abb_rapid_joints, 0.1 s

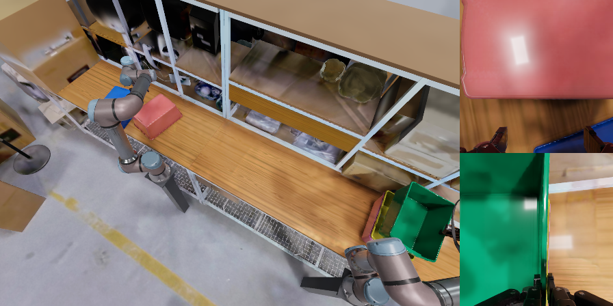R joints 39 -104 106 -92 -76 133, 399 -878 311, 18 15 -97, -4 -99 -16, 9. L joints 124 -75 93 -107 -90 -43, 405 1134 194, -1 0 -100, -98 21 0, 88. Camera -303 -58 1479, 41 25 -88, 51 -86 0
T_ROB_R: MoveAbsJ [39.2,-104.1,105.6,-92.1,-76.0,133.2], vmax, fine, tool0;
T_ROB_R: g_MoveTo 8.5;
T_ROB_L: MoveAbsJ [124.0,-75.5,92.9,-106.7,-90.1,-43.1], vmax, fine, tool0;
T_ROB_L: g_MoveTo 87.6;

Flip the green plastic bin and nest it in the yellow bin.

T_ROB_R: MoveAbsJ [38.7,-104.0,108.5,-94.5,-76.6,132.6], vmax, fine, tool0;
T_ROB_R: g_MoveTo 0.0;
